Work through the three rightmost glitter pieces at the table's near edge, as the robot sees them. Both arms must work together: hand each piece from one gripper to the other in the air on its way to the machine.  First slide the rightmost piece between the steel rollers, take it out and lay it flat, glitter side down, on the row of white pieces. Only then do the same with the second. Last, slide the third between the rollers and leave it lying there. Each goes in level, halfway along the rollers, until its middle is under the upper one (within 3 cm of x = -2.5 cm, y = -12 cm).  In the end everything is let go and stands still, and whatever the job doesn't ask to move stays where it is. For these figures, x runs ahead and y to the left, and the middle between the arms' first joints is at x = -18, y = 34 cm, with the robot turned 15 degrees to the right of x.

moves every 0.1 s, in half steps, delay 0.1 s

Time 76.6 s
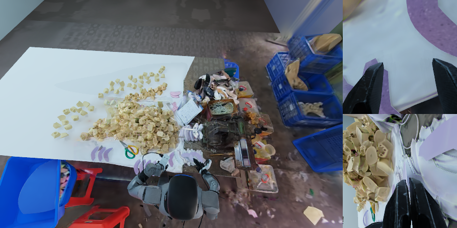C562 R541761292451537579534592479001e556728214 L486767285521591536586500449042e443723243

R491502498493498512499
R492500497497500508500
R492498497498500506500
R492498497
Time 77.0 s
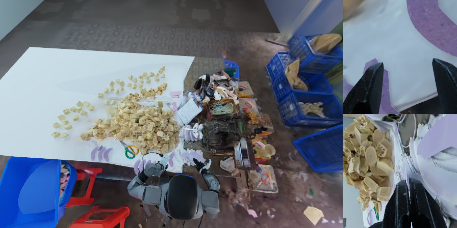C562 R541761292450537578531592476001e557728215 L486767285521591536586500449042e443723243

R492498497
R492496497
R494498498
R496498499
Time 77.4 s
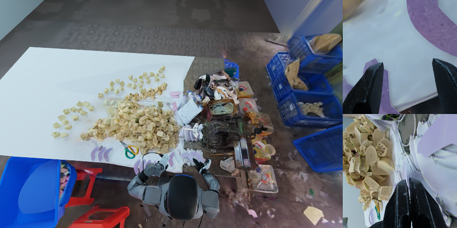C562 R540761292449537578529592475001e557728215 L486767285521591536586500449042e443723243

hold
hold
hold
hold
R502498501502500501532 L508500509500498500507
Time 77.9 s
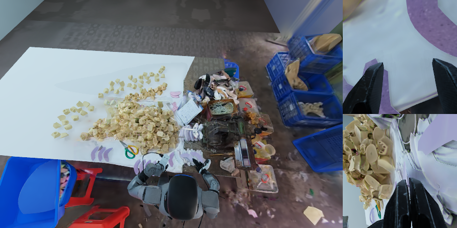C562 R540761291449537578529592475001e557728215 L486767285521591536586500449042e443723243

R502498501502500501532 L517500518500498500507
R502498501502500501522 L519502522
R502498501501500498505 L518506516496498502500
L511506508
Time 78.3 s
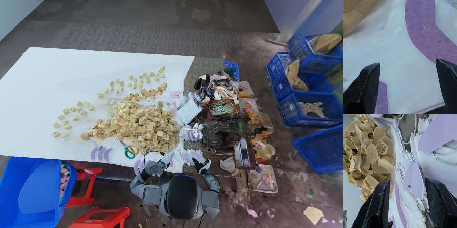C562 R540761291449536578528593475032e557728215 L488767288521590538587501451048e446725246

R504498495501500498513 L512504507
R507500490500500500513 L512504511e504496521
R510500487500500500507 L515502514497500500500e508498523
R510498487 L512504511
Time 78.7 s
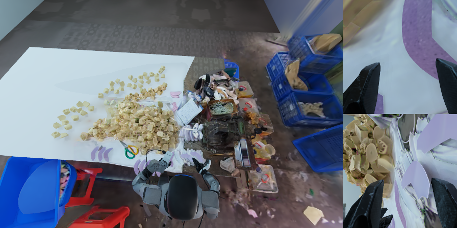C562 R540761290449537578529593475044e557727214 L491767291520590538587501452048e449726249

R510498487 L513504510497498500500
R510496490 L513502510
R509498492 L510502510500498500500
R508498493 L508504509
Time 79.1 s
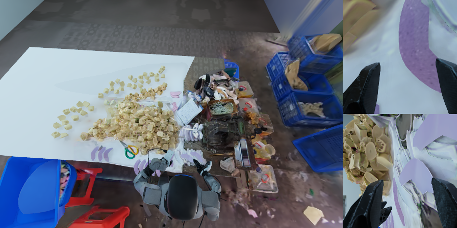C562 R541762288448537577529593475044e558727212 L493767292520591537588501453048e450726251

R506496492 L508504509500498500500
R508496493 L507504510
R508496493 L507502510500496500500
R508498493 L506502512
